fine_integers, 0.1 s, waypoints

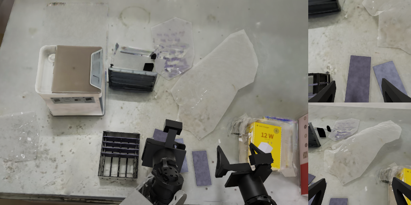R 447 -250 150, 94 -2 -35, -2 -100 0, 90. L 499 -68 82, 65 -17 -74, -29 -96 -3, 59. Camera 314 79 840, 37 -17 -91, -12 -98 13
44690,-25000,14971,25739,-242,17830,8956,49944,-6765,8248,28303,-4348,11020,5929

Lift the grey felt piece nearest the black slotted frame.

44847,-25000,15128,25739,-242,17830,8937,50085,-6595,7089,28323,-4210,11112,5942
